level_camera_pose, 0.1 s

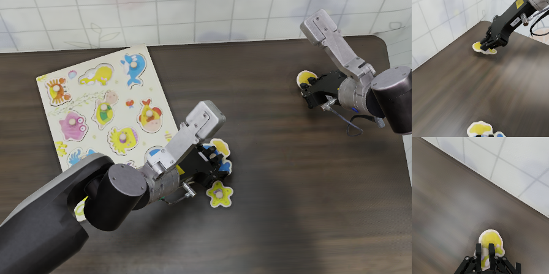R 191 930 419, -33 82 47, 80 -3 60, 11. L 12 929 283, 55 70 46, 65 -2 -76, 11. Camera 978, 0 95 32, 100 0 0
R548733355467582547580497560011 L503732321555570546565498424011

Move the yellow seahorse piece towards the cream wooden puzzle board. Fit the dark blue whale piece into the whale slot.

R537732352473581552588499547000 L490732321562570535550500413000
